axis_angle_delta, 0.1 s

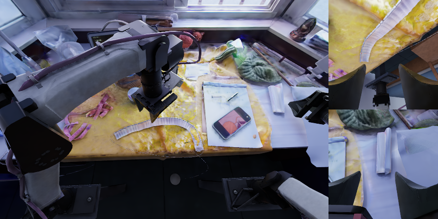R 272 -514 114, 88 -16 -44, -20 -98 -5, 66. L 255 46 118, -9 -4 -99, -73 -67 10, 60. Camera 55 4 547, 44 -3 -90, -4 -100 2

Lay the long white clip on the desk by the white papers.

right position: 0.0 0.0 0.0; rotation: 0.79 0.61 -0.05 0.1; gripper: 6.6
left position: 0.8 -1.5 -1.8; rotation: 0.04 -0.17 -0.98 26.1; gripper: 5.5
